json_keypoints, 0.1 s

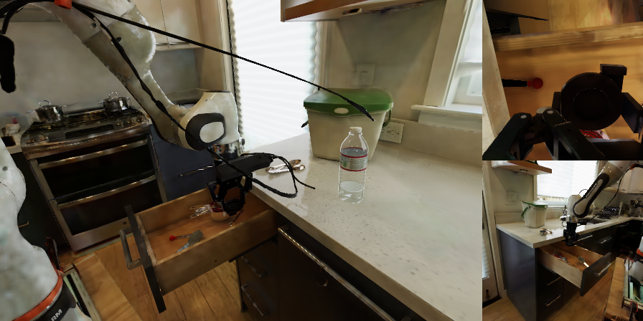R 485 -20 -38, 2 -1 -100, -94 35 -2, 63. Camera 77 -487 380, 64 65 -40, 69 -72 -8
{"arm": {"points": [482.2, -18.5, 82.0, 523.4, -34.8, -37.0, 445.9, -5.8, -39.0]}}

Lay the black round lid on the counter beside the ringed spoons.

{"arm": {"points": [469.4, -19.8, 90.2, 489.1, -27.2, -29.8, 449.5, -13.1, -29.8]}}
